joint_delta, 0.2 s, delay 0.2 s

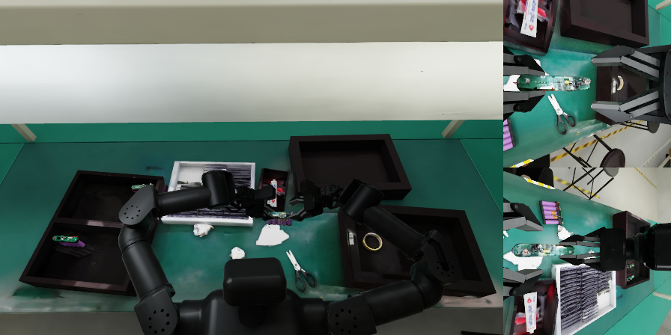R joints -105 -76 96 -123 -62 35 50, 394 -161 341, 5 70 -71, 100 -8 0, 56. L joints -101 32 -96 -109 76 43 -24, 399 -77 295, -3 -64 -77, -100 6 -1, 21. Camera -94 1 1337, 57 0 -82, -1 -100 0

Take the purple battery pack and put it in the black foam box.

R500500500500500500500501 L462451529539539533487483
